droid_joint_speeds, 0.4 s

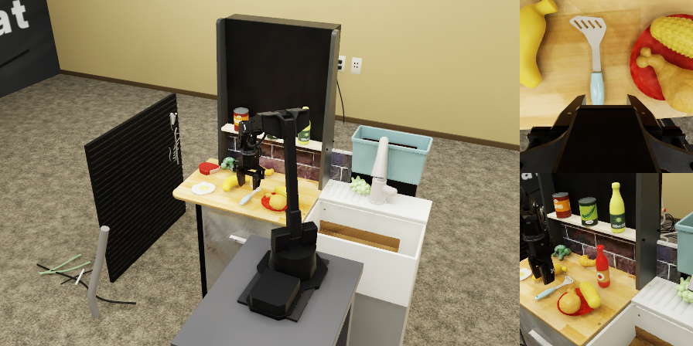R joints 45 14 16 1 63 49, 226 223 62, -2 -1 -100, -7 -100 1, 39. Camera -847 -311 776, 79 37 -49, 42 -91 0

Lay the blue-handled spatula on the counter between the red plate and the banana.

[-0.02, -0.28, -0.03, -0.01, 0.31, -0.01, 0.00]
